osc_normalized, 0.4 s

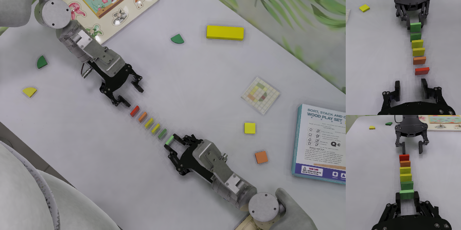R 287 -1 26, 1 93 -38, 100 -1 0, 24. L 315 156 22, -1 -78 -63, -100 2 0, 40. Camera 166 -95 1004, 17 14 -98, 63 -77 0

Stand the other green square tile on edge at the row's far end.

[-0.004, 0.011, -0.039, 0.000, 0.000, 0.000, 0.53, 0.000, 0.000, 0.000, 0.000, 0.000, 0.000, -0.12]
